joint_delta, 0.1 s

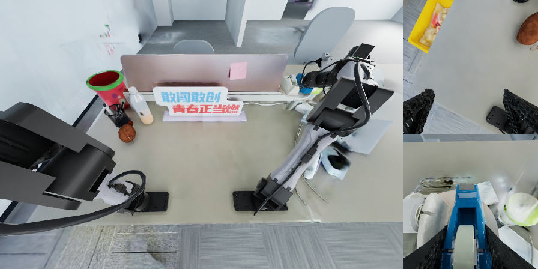R joints -40 133 128 -39 -31 -26, 523 -551 196, 80 0 -60, -1 -100 0, 42. L joints 77 76 75 -75 15 47, 97 473 192, 29 16 -94, 48 -88 0, 92. Camera -77 -4 558, 59 0 -81, -1 -100 0

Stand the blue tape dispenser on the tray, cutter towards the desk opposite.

R503483462540501503458 L500500500500500500501
